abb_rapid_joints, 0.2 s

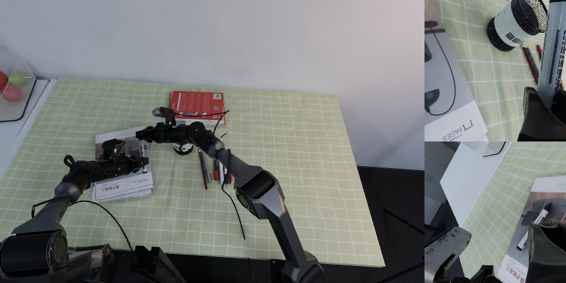R joints 43 130 -116 74 36 -35, 381 229 195, 15 92 -36, 54 -39 -75, 14. L joints 10 74 -35 -71 43 56, 306 214 147, 60 -54 -59, -16 -80 57, 14. Camera -98 -43 910, 55 3 -83, 8 -100 2
T_ROB_R: MoveAbsJ [42.7,130.3,-115.7,74.0,36.2,-35.0], vmax, fine, tool0;
T_ROB_R: g_MoveTo 14.4;
T_ROB_L: MoveAbsJ [9.9,74.3,-35.2,-71.2,43.4,56.1], vmax, fine, tool0;
T_ROB_L: g_MoveTo 13.9;

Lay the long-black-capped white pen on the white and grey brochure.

T_ROB_R: MoveAbsJ [39.6,133.9,-127.3,66.3,36.2,-22.8], vmax, fine, tool0;
T_ROB_R: g_MoveTo 0.0;
T_ROB_L: MoveAbsJ [9.9,71.4,-27.7,-71.5,45.7,63.5], vmax, fine, tool0;
T_ROB_L: g_MoveTo 0.0;
